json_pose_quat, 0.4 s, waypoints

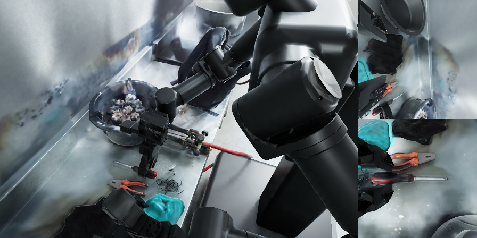R 357 126 43, 10 26 -96, -3 -96 -26, 33. L 324 395 230, 81 -12 -58, -14 -99 1, 82. Camera 59 544 844, 25 -66 -71, -93 -36 1
{"right": {"position": [0.357, 0.126, 0.043], "rotation": [0.131, -0.990, 0.023, -0.050], "gripper": 0.033}, "left": {"position": [0.324, 0.395, 0.230], "rotation": [0.035, 0.886, -0.059, 0.459], "gripper": 0.082}}

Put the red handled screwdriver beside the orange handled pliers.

{"right": {"position": [0.369, 0.126, 0.031], "rotation": [0.124, -0.991, 0.003, -0.052], "gripper": 0.000}}
